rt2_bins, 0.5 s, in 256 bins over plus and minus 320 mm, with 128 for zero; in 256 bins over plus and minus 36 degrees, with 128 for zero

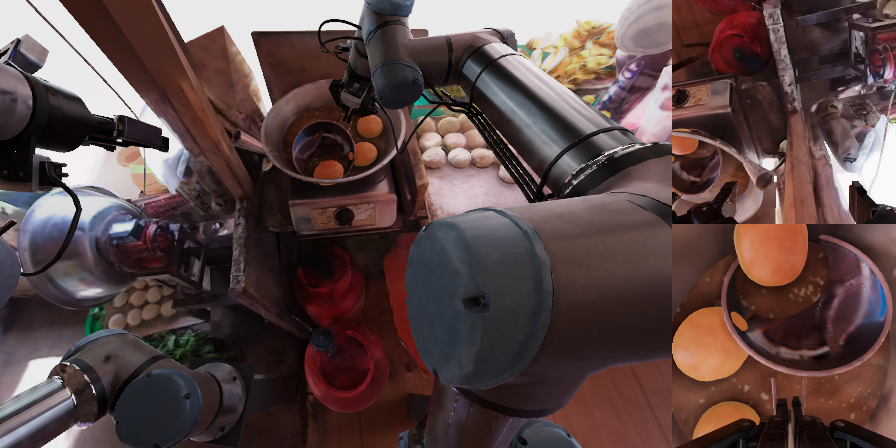R 672 51 232, 19 25 -95, 24 92 30, 6. L 373 355 427, 50 -3 -87, 1 100 -3, 88. Camera 85 -12 759, 46 10 -88, 11 -99 -5

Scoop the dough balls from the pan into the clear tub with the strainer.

0 134 129 119 120 165 127 255 128 128 128 128 128 128 0
